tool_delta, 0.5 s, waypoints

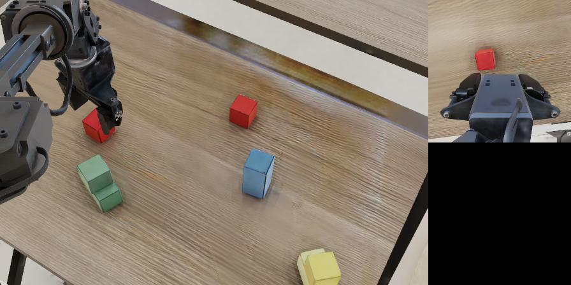R -148 505 409, 0 100 0, 75 0 -66, 49. Camera 585, 0 81 58, 100 0 0

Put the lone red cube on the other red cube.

R513479530501500487501
